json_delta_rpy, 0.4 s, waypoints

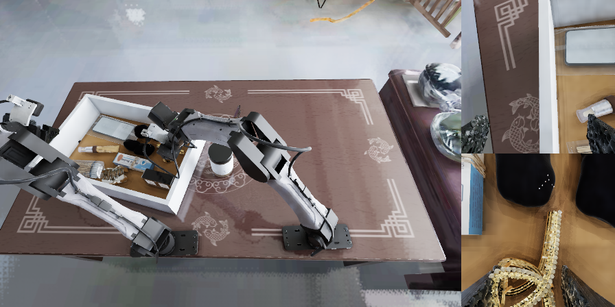R 314 247 33, 15 46 -87, 95 -32 -1, 50. L 355 628 151, 67 -5 -74, -31 -93 -21, 80. Camera -119 13 746, 50 1 -87, -4 -100 -3

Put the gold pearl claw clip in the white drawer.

{"right": {"position": {"x": -0.6, "y": 0.5, "z": -0.5}, "rotation": {"roll": 0.0, "pitch": 0.0, "yaw": 0.6}, "grip": 0.51}}
